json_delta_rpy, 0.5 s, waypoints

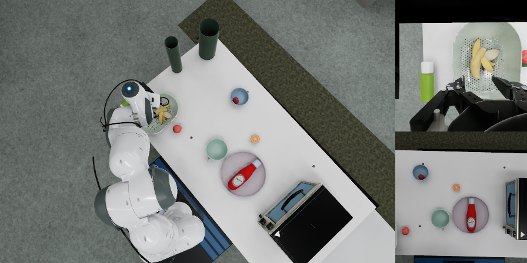R 230 532 100, -1 0 -100, 7 -100 0, 66. Camera 261 168 1299, 8 10 -99, 77 -63 0

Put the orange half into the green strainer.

{"arm": {"position": {"x": 109.9, "y": -148.4, "z": 33.7}, "rotation": {"roll": -0.6, "pitch": -0.7, "yaw": 0.5}, "grip": 0.86}}
